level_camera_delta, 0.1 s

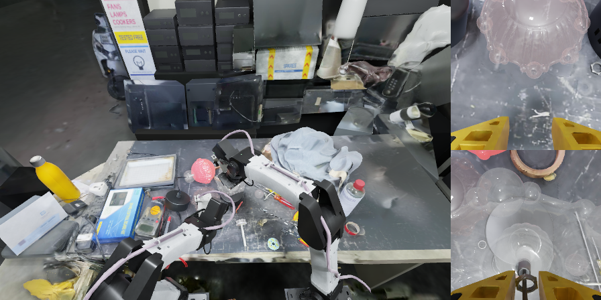R 4 673 499, -9 90 43, 81 -19 56, 14. L -98 776 395, -12 76 64, 98 0 19, 28. Camera 842, -2 71 70, 100 3 0

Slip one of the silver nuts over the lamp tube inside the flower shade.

R499502501500500500497 L496498500500499501499
